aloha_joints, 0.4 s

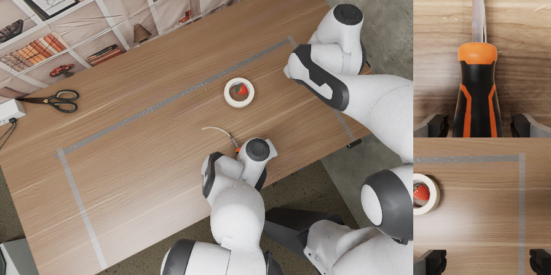R joints 6 15 -25 -120 9 133 21, 549 -432 209, 0 0 -100, 0 -100 0, 76. L joints -35 32 -9 -128 10 160 -6, 372 -129 18, -2 -1 -100, -1 -100 1, 55. Camera 324 65 1110, 18 -10 -98, -46 -89 0
[-0.610, 0.566, -0.152, -2.234, 0.173, 2.784, -0.108, 0.70, 0.097, 0.269, -0.429, -2.089, 0.152, 2.329, 0.358, 0.97]

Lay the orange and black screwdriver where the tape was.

[-0.636, 0.566, -0.131, -2.231, 0.198, 2.785, -0.148, 0.79, 0.095, 0.280, -0.428, -2.081, 0.155, 2.330, 0.359, 1.00]
